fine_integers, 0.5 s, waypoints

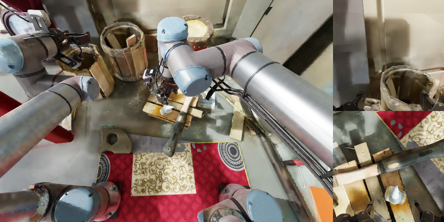R 408 2 242, 1 1 -100, -78 63 0, 64. L 619 383 391, 90 -11 -42, -13 -99 0, 88. Camera 76 7 764, 45 2 -89, 1 -100 -1
40770,225,24214,-13524,28228,122,6362,61935,38264,39103,25908,-1650,16512,8760

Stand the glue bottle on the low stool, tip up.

39169,-12146,30511,-13527,28232,124,8760,61911,38238,39089,25908,-1640,16520,8760
